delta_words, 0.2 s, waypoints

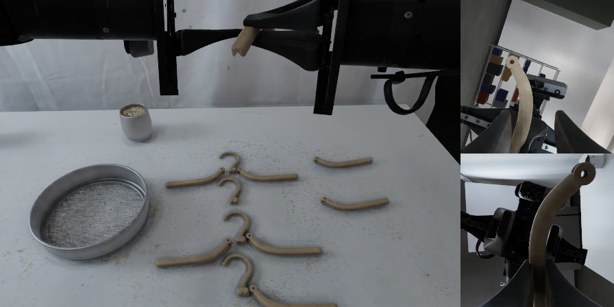R 27 101 310, -95 7 29, 7 100 -2, 11. L 3 95 342, 98 9 20, 2 -94 34, 32. Camera 485, 0 64 77, 100 1 0

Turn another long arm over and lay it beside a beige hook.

R tipaway 0 close 11 L right 16 down 8 away 8 tipnear 1 ccw 1 tipleft 1 open 1
